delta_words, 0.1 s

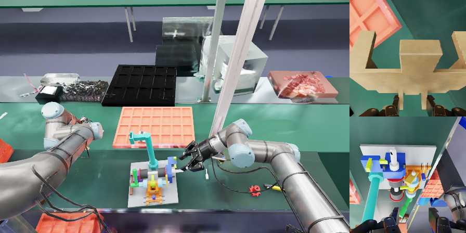R 33 753 414, -75 65 -13, 14 -4 -99, 50. L -518 831 652, -4 93 36, -53 28 -80, 44. Camera 974, 0 73 68, 100 0 0

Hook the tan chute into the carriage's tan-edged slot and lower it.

R left 6 up 5 near 2 tipaway 0 close 1 L right 16 up 7 near 17 ccw 1 tipright 3 close 41
